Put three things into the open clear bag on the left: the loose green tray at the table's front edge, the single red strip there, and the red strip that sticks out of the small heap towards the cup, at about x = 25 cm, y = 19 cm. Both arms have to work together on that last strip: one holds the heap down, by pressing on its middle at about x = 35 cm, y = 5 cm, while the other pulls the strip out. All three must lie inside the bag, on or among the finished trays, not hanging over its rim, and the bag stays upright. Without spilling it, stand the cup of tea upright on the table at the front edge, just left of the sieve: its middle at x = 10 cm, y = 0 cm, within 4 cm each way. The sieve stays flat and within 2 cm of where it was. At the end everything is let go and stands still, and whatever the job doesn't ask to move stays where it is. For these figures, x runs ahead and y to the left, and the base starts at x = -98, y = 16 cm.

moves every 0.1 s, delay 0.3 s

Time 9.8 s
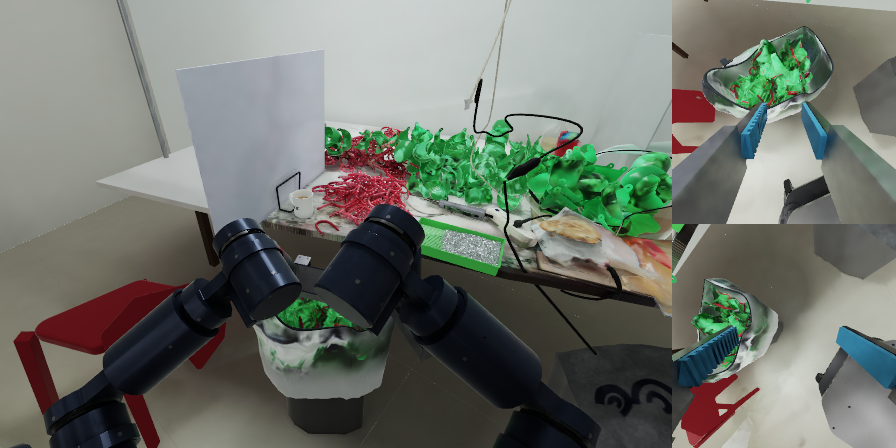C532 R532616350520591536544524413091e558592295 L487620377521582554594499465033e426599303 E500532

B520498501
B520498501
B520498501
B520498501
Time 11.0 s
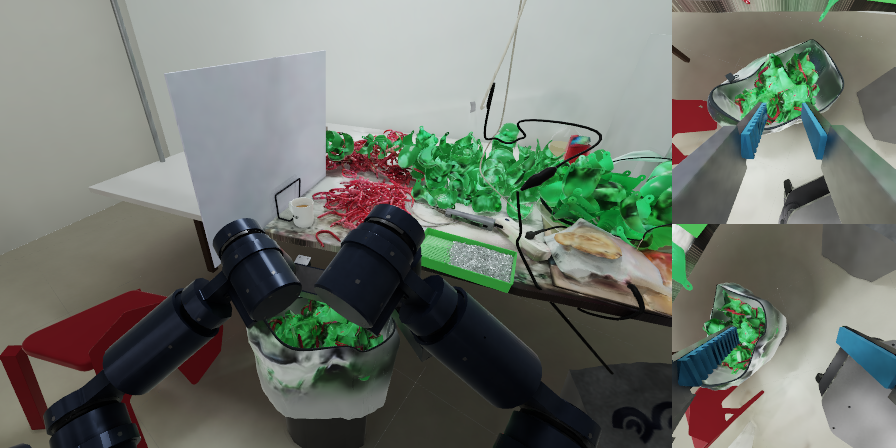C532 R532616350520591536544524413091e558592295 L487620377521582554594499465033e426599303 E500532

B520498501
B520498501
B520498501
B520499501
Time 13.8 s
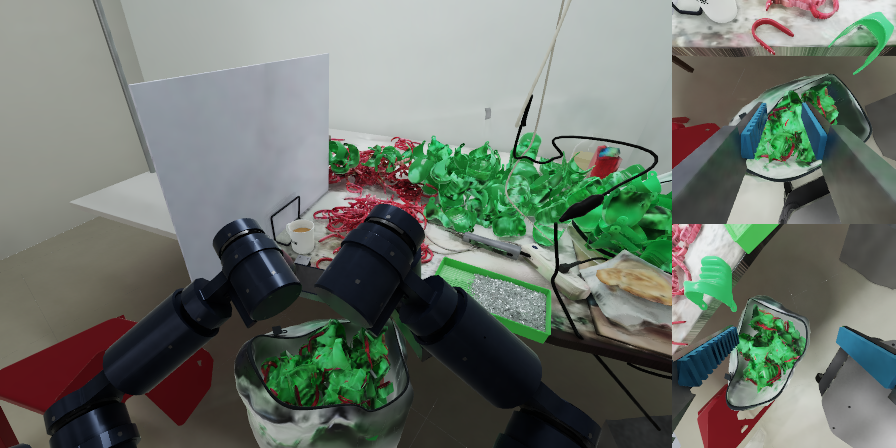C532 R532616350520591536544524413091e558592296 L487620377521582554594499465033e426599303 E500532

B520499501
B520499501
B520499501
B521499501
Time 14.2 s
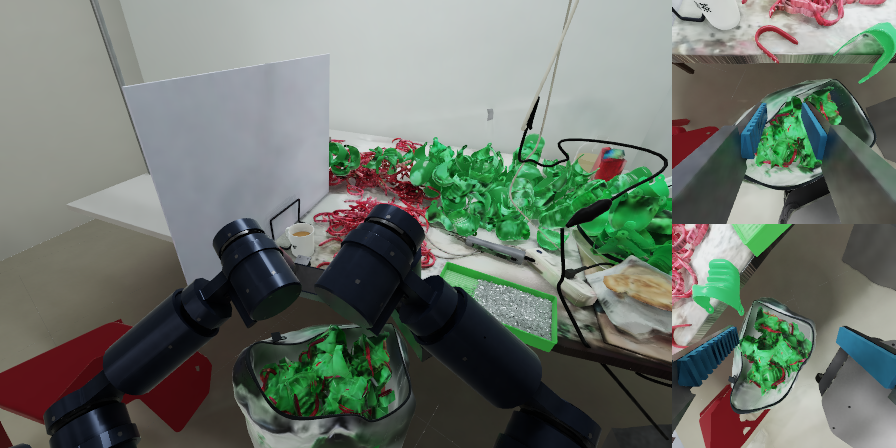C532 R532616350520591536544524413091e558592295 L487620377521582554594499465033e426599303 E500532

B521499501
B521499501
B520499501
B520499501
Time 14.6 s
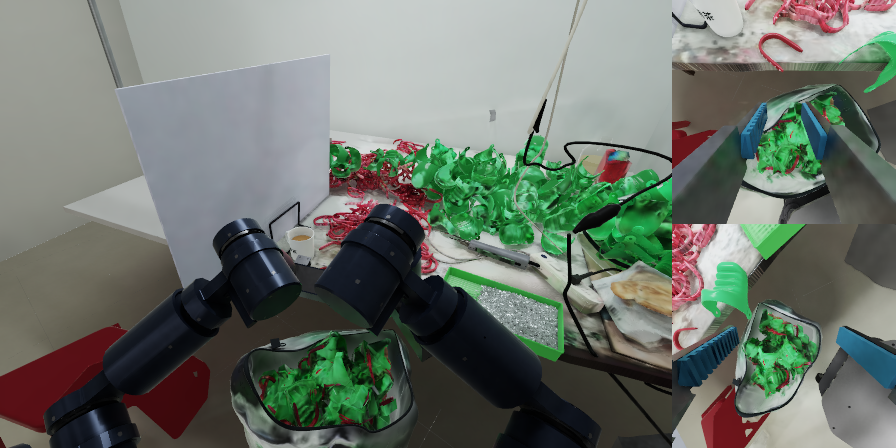C532 R532616350520591536544524413091e558592295 L487620377521582554594499465033e426599303 E500532

B520499501
B520499501
B520500501
B520500501
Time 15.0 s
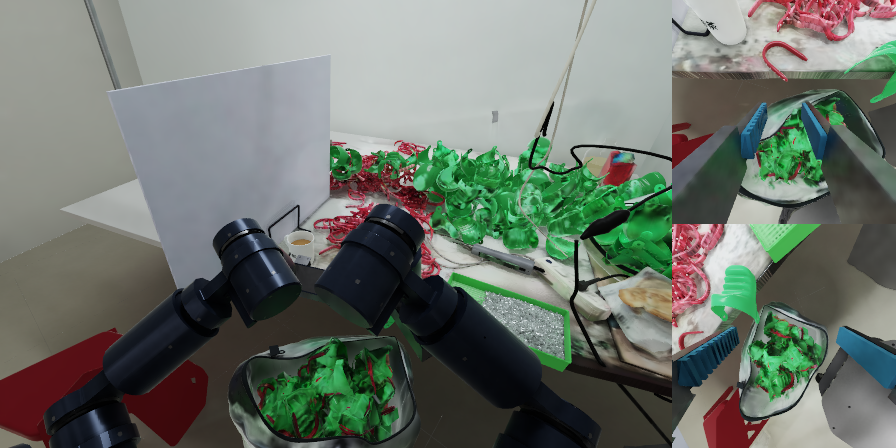C532 R532616350520591536544524413091e558592296 L487620377521582554594499465033e426599303 E500532

B520500501
B520500501
B520500501
B520500501
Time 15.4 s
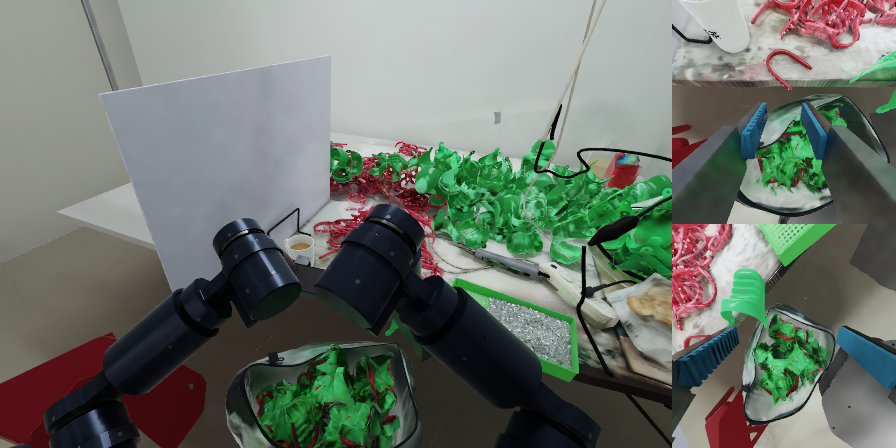C532 R532616350520591536544524413091e558592295 L487620377521582554594499465033e426599303 E500532

B521500501
B521500501
B521500501
B520500501
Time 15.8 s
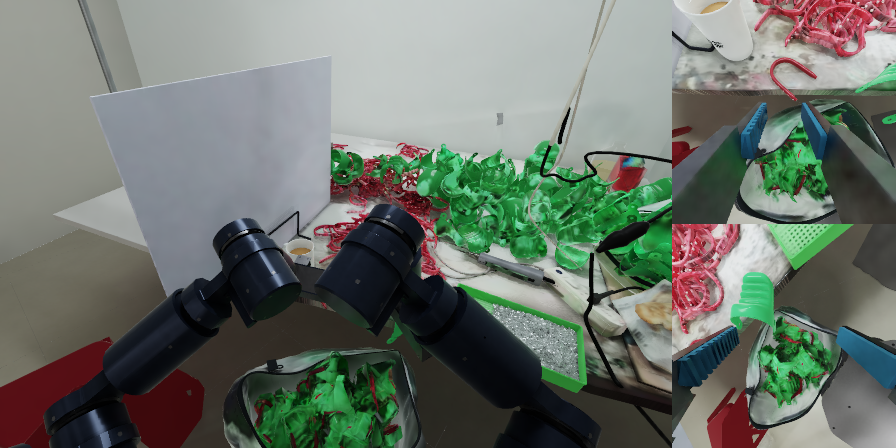C532 R532616350520591536544524413091e558592296 L487620377521582554594499465033e426599303 E500532

B520500501
B520500501
B520500501
B520500501
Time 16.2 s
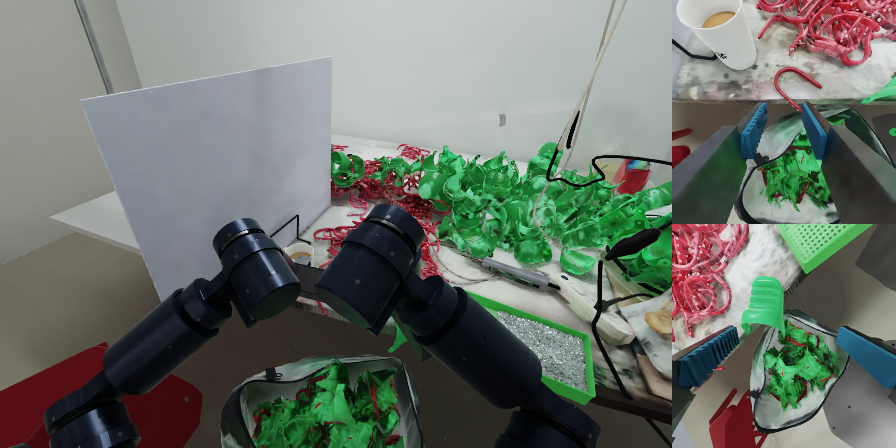C532 R532616350520591536544524413091e558592295 L487620377521582554594499465033e426599303 E500532

B520500501
B520501501
B520501501
B521501501
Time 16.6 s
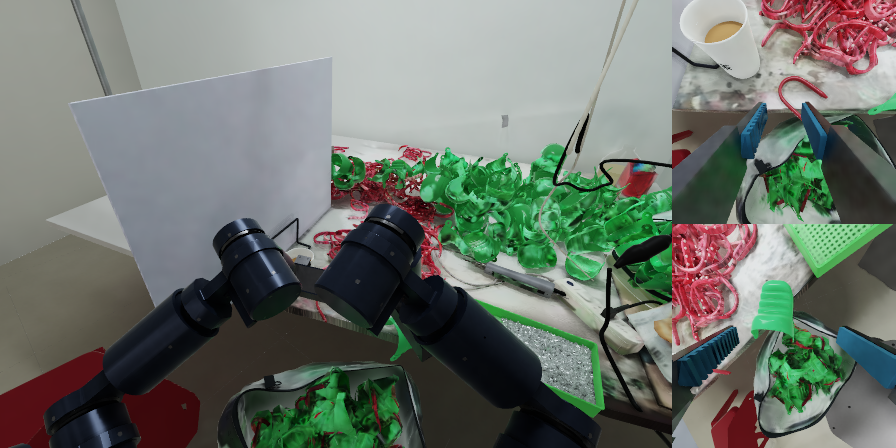C532 R532616350520591536544524413091e558592295 L487620377521582554594499465033e426599303 E500532

B516501501
B511501500
B506501500
hold
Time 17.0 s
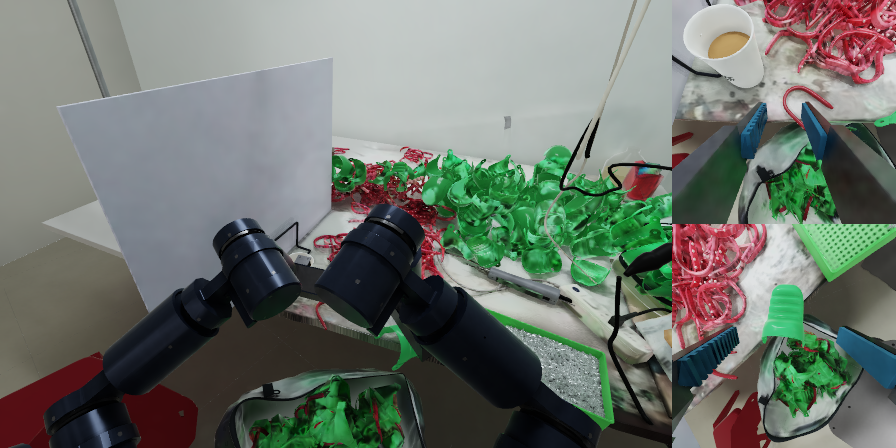C532 R532616350520591536544524413091e558592295 L487620377521582554594499465033e426599303 E500532

hold
hold
hold
R501505501500501500500 L501505501
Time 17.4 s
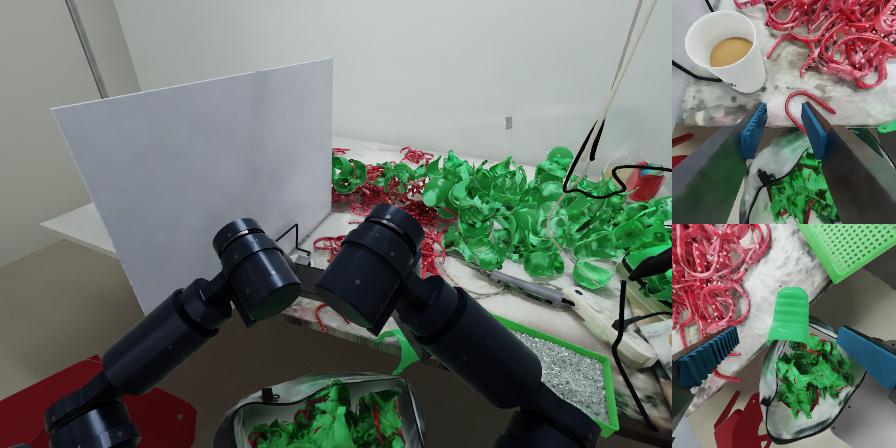C532 R532616350520591536544524413091e558592295 L487620377521582554594499465033e426599303 E500532

R501511503500502500500 L502510502500502500500
R502522505500504500500 L504520506500505500500
R503532507500506500500e510510501 L505529509500507500500e485507501
R505531508499503500500e514510503 L505527510500504500500e489503502
R507526509 L504522512
R505518507 L504515509
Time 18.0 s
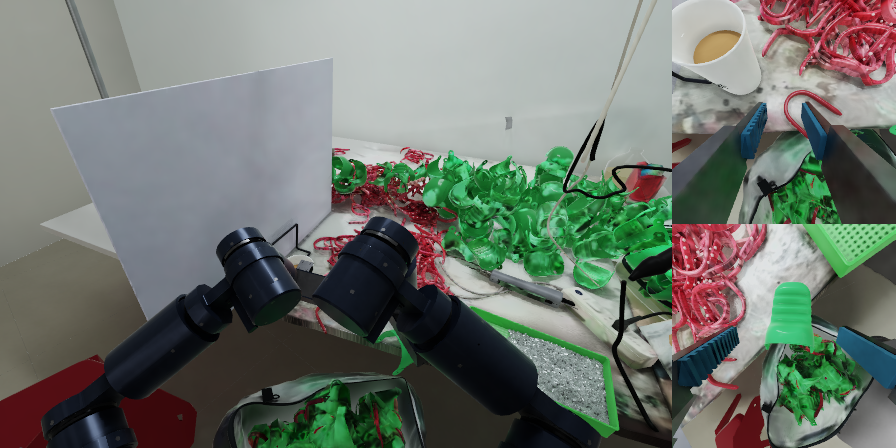C532 R532622352522591536540525412091e559595295 L488626379523581553592499460033e425600302 E500532

R504512504 L503510506
R502506502500500500460 L502504503500500500467
R501502501500500500460e504498503 L501500501500500500467
R500499500500500500460e504497504 L501499500500500500485
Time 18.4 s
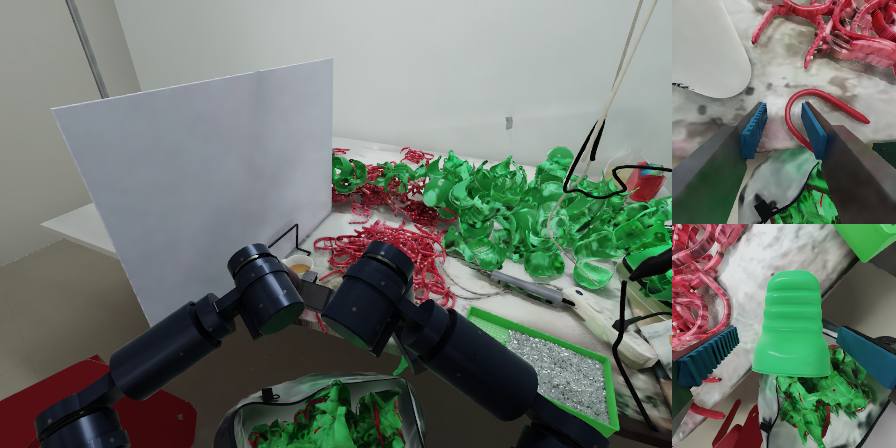C532 R534632355522591534539524411091e564598295 L490635383524582552591500458033e422601303 E500532

R500499500500500499460
R500500500500500499460
R500500500500500500460
R500499500500500500460
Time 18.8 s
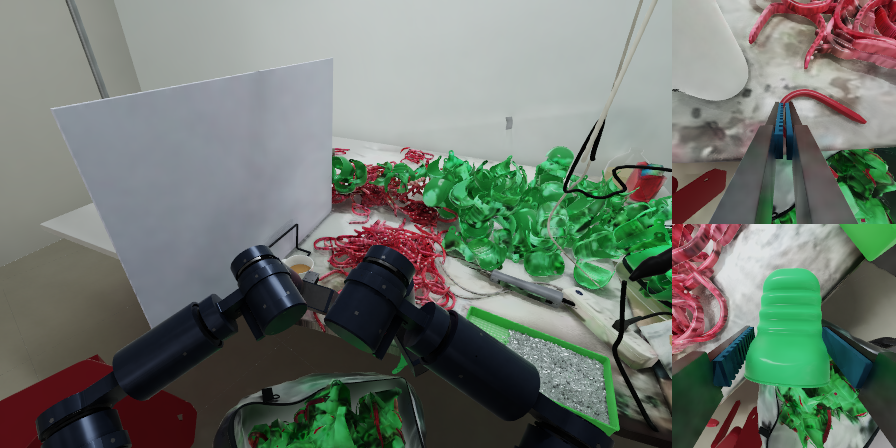C532 R534633355523591534539524411061e565599296 L490636384524582553591500458003e423601303 E500532

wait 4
R499492499 L500495499
R498483498 L500490499
R494481495 L501481495
R491483492 L502474491
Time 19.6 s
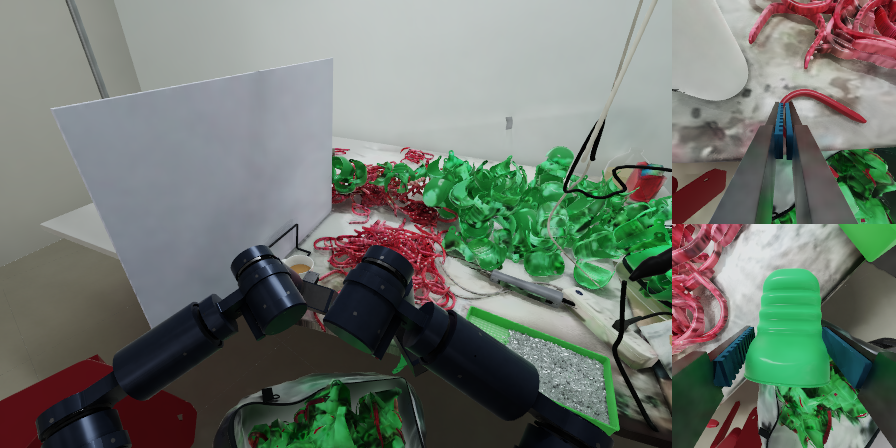C532 R534633355523591534539524411061e565598296 L490636384524582553591500458003e423601303 E500532

R494490495e501491505 L502479492e499489506
R499496499e506494506 L502486494e497491505
R502499501 L501493497
L500498500
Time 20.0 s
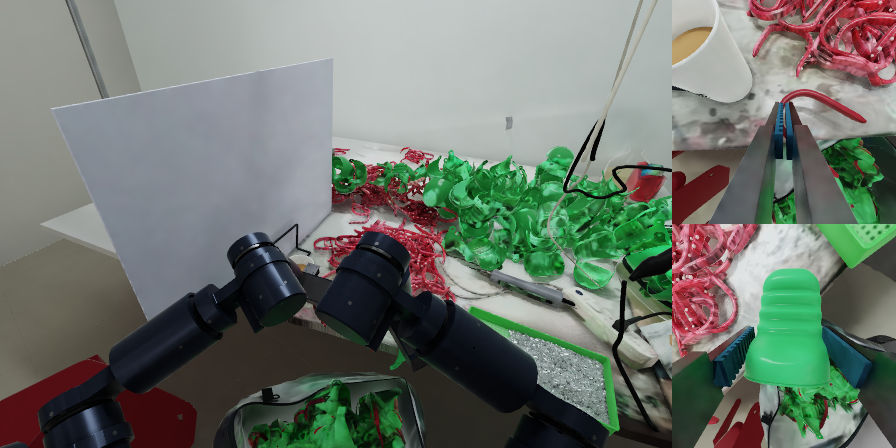C532 R532627353523591534539524411061e562595297 L491628381524581553591500458003e424598304 E500532

hold
hold
R499499500500499501490 L499501493500498501498
R499499499499497501490 L497502487500496501498
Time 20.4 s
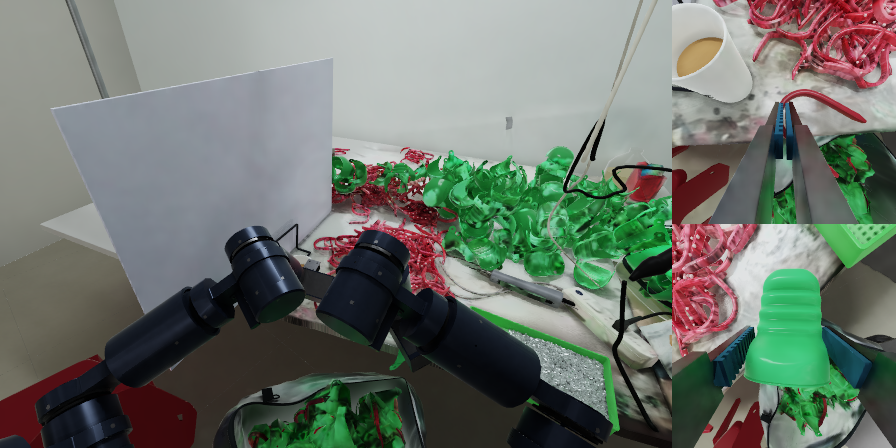C532 R532626353523591534539523411061e564593298 L491625380524581553591500458003e423597305 E500532

R499500498497493502490 L492507473499490502498
R498500498495489504490 L489511461498486502498
R497500497493485505490e517499509 L489518450498481504498
R496500496493482506490e519498510 L489525444497476505498
R497499496493482506490 L498534454498486503498
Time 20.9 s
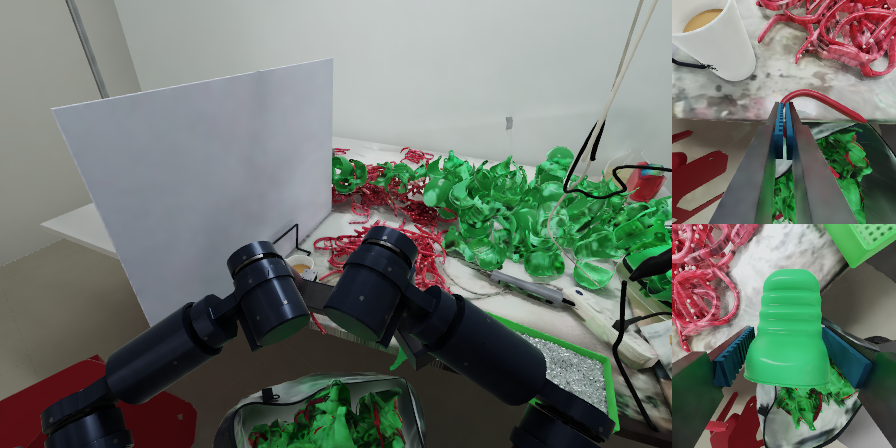C532 R531626352517593532547521414061e566594299 L488628370515583554596501471003e426602301 E500532

R497499496492482506490 L505542467500496501498e509533467
R497499497493484505490 L511550480e507532466
R497499497495488504490 L517555488
R498499498497492503490 L513549494
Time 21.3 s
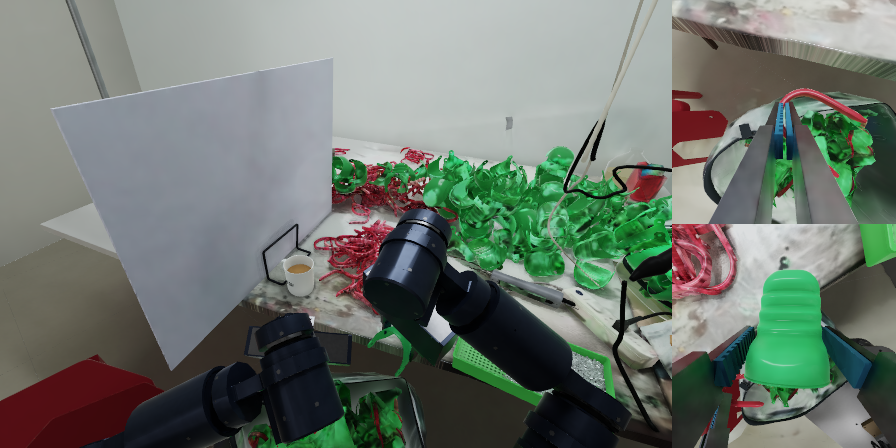C532 R530627350503597525565517426060e572594302 L486640352500584554600505493003e432611292 E500532

R499500499498495502490 L509541496
L505529497e508512477
Re506496504 L503521498e510511476
Re506495504 L502517498
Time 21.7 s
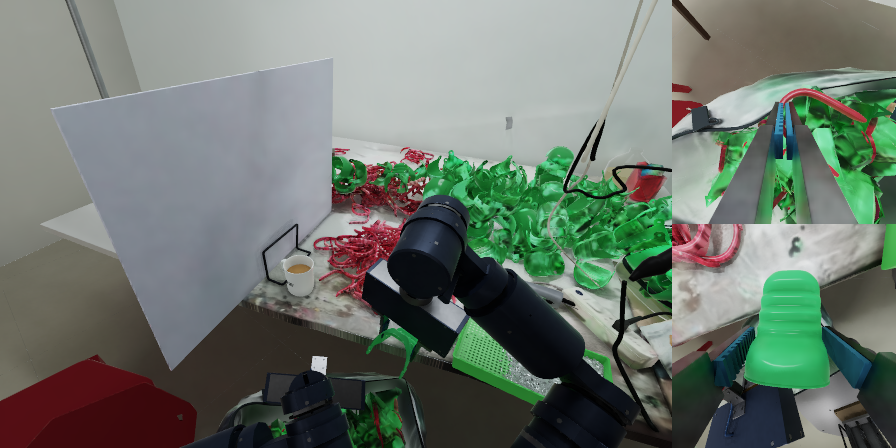C532 R529627349495598518575516436060e575594304 L492660348500584554600505493003e433621282 E500532

L500514500
L500507500
Le505501493
L500500500500499500514e505501494
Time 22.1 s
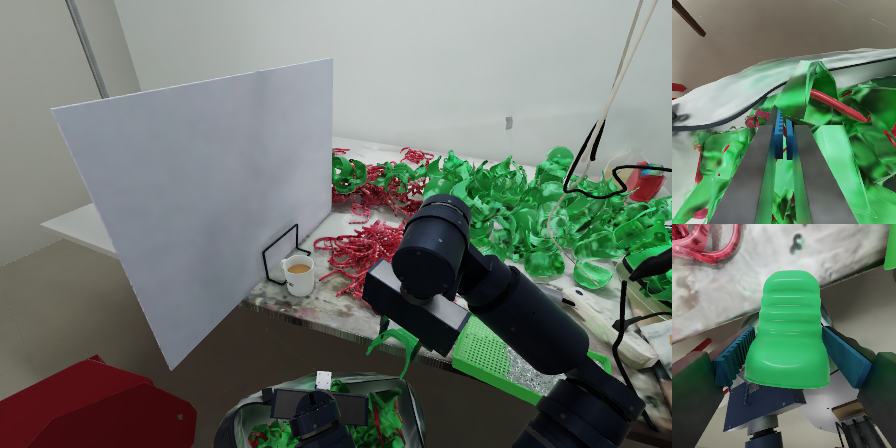C532 R529627349494598517576516436060e577593304 L493669347500584554600505493003e435624276 E500532

L500500499499499500513
L500500500499500500505
hold
hold
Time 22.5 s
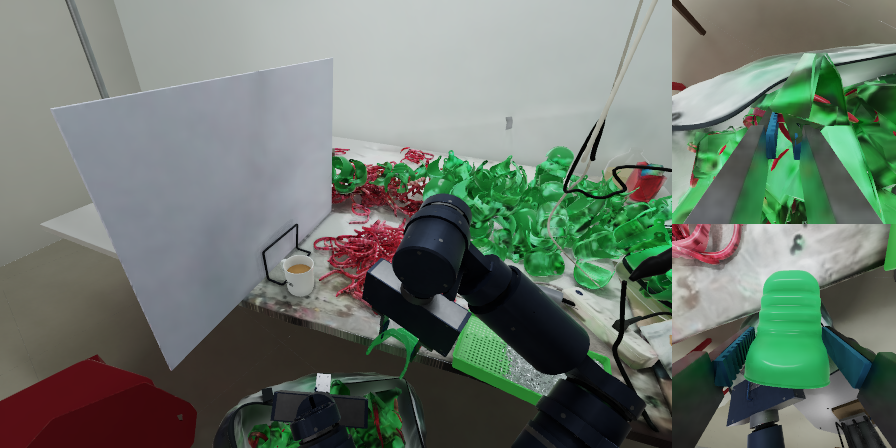C532 R529627349494598517576516437060e577593304 L493670347499584554600505494013e436625274 E500532

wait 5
L500493500
L500487500
L499472501
L497460501e512492501
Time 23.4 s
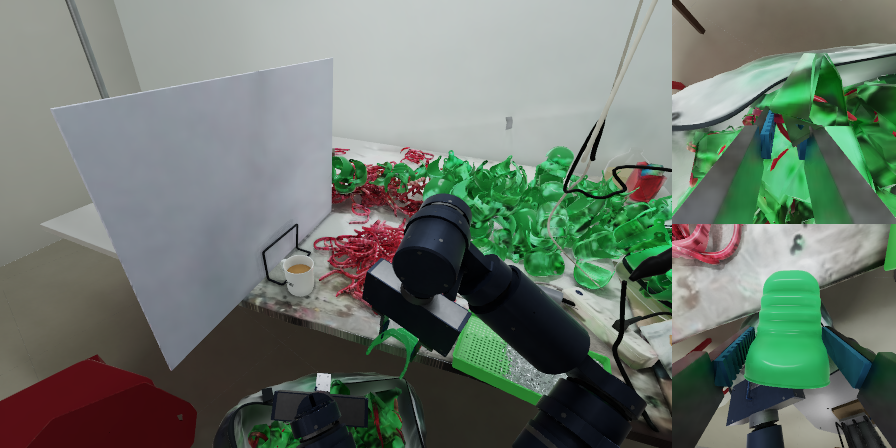C532 R529627349494598517576516437060e577593305 L493670347499584554600505494015e436625274 E500532

L490448504e511489505
L484441506
L481440512
L481441517
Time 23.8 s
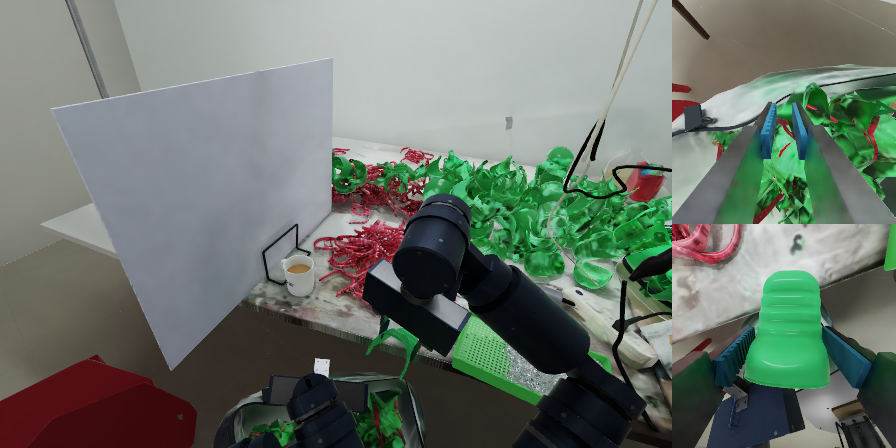C532 R529627349494598517576516437060e577593305 L492657348499584554600505493015e439622276 E500532

R496499495 L483448532508501498524
R493498490 L486455545516502496524e475491527
R484499480 L488466554519503496536e466498524
R476501471 L490473559520503496528
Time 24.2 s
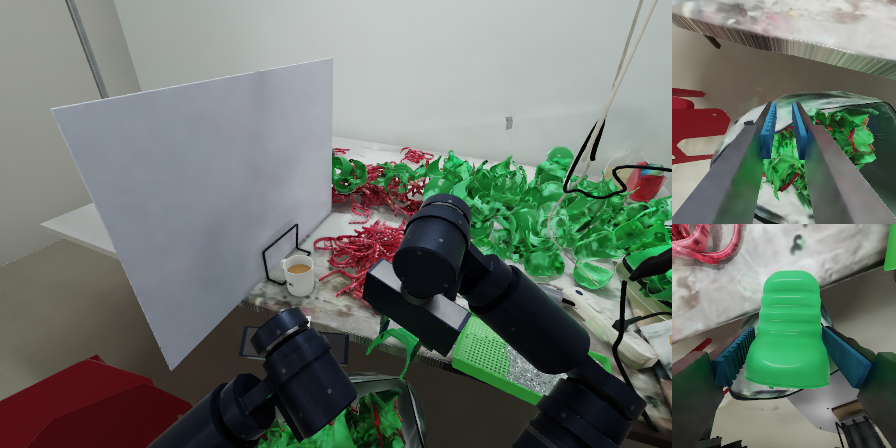C532 R528626349494598517575516436060e576593304 L483630356501582557600504493031e439614285 E500532

R473511467499499499490e486508489 L492480552517502496530
R473521467e489512488 L493483544514502497518
R480537476 L496488530510501498511
R486549485 L497493518506501499506
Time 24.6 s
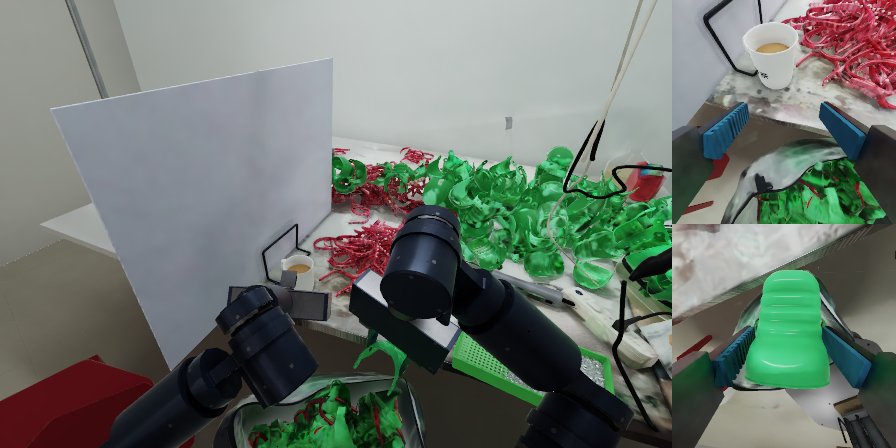C532 R521627340494598517575516436060e572595301 L480619376507566575599501490075e429613292 E500532

R491554492 L499497508
R494554496 L499499502
R497547497
R498539498
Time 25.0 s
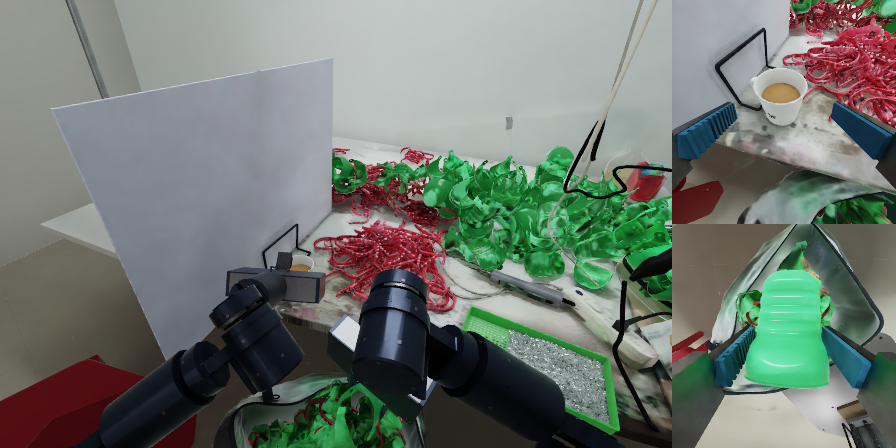C532 R513644331494598517576515437060e570604295 L478615387510555583599500488092e423614294 E500532

R499529499
R500521499e508505499
R500516499e508502502
R500513500
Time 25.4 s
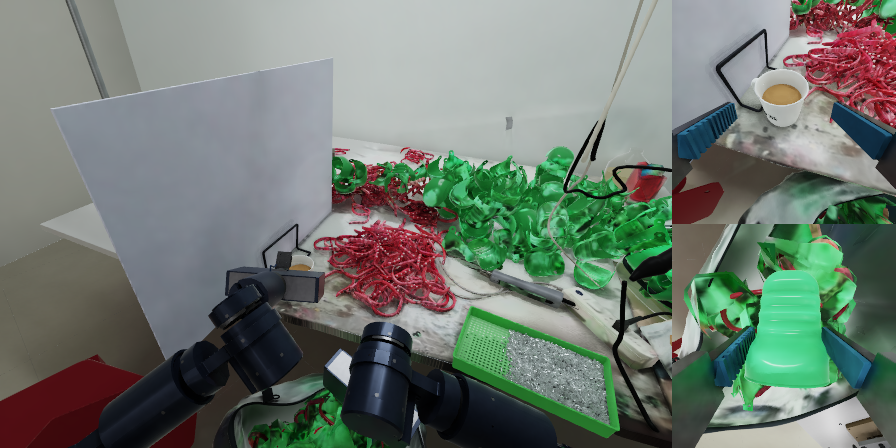C532 R511662330494598517576515437060e573612290 L478615387510555583599500488092e423614294 E500532

R500507500
hold
R500500500500499500518
R500499500500499500518
